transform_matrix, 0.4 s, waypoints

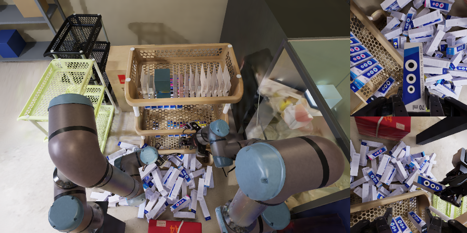R 352 -75 47, 15 45 -88, 2 89 46, 63. L 356 115 -47, 43 7 -90, -71 64 -29, 41. Camera -114 -22 1028, 56 0 -83, -1 -100 -1
right matrix: -0.989 0.021 0.148 0.352 0.086 0.888 0.451 -0.075 -0.122 0.459 -0.880 0.047; gripper: 0.063
left matrix: -0.557 -0.708 0.435 0.356 -0.762 0.644 0.073 0.115 -0.332 -0.291 -0.898 -0.047; gripper: 0.041

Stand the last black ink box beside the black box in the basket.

right matrix: -0.989 0.022 0.147 0.352 0.087 0.888 0.452 -0.075 -0.120 0.460 -0.880 0.047; gripper: 0.062
left matrix: -0.621 -0.262 0.738 0.446 -0.392 0.920 -0.003 0.051 -0.678 -0.291 -0.675 -0.071; gripper: 0.001
